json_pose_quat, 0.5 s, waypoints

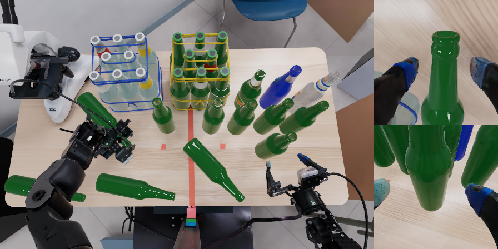R 223 -275 154, 88 23 -41, 26 -97 0, 92. L 310 236 36, 8 -22 -97, -68 70 -21, 58. Camera 155 -4 873, 25 2 -97, -1 -100 -2
{"right": {"position": [0.223, -0.275, 0.154], "rotation": [0.070, -0.833, -0.110, -0.539], "gripper": 0.092}, "left": {"position": [0.310, 0.236, 0.036], "rotation": [0.005, 0.369, -0.922, 0.115], "gripper": 0.058}}

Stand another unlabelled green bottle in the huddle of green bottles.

{"right": {"position": [0.204, -0.282, 0.154], "rotation": [0.067, -0.834, -0.106, -0.538]}, "left": {"position": [0.311, 0.237, 0.034], "rotation": [0.003, 0.369, -0.922, 0.115]}}
